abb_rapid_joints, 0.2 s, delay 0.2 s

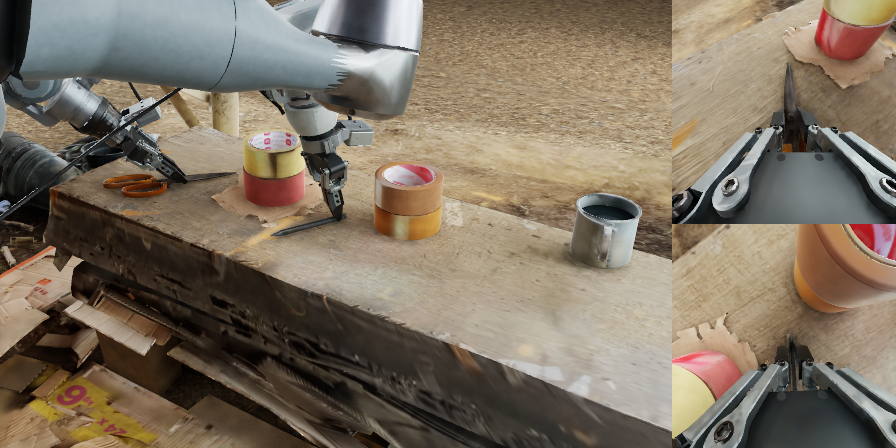R joints 10 69 -58 67 151 -10 75, 611 -115 12, 19 -11 -98, -51 -86 0, 8. L joints -24 -36 97 -88 -84 5 3, 584 191 10, 54 -46 -70, -65 -76 0, 18. Camera -258 -671 561, 74 47 -48, 54 -84 0
T_ROB_R: MoveAbsJ [9.6,68.6,-57.7,66.7,150.8,-9.9,75.3], vmax, fine, tool0;
T_ROB_R: g_MoveTo 8.2;
T_ROB_L: MoveAbsJ [-23.5,-36.3,96.6,-88.4,-84.1,4.6,3.3], vmax, fine, tool0;
T_ROB_L: g_MoveTo 18.3;

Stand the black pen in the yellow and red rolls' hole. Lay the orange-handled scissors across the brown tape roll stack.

T_ROB_R: MoveAbsJ [10.2,68.2,-57.5,67.4,151.4,-9.9,76.1], vmax, fine, tool0;
T_ROB_R: g_MoveTo 0.0;
T_ROB_L: MoveAbsJ [-24.4,-35.7,96.4,-89.3,-84.2,5.6,3.4], vmax, fine, tool0;
T_ROB_L: g_MoveTo 0.0;
